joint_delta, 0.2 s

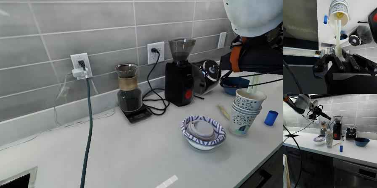R joints -9 -17 29 -139 -66 130 104, 541 45 310, 59 -62 -52, 68 73 -9, 34. Camera 85 400 429, 88 6 -47, 4 -100 -6

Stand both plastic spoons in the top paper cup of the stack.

R483501552489407436627466
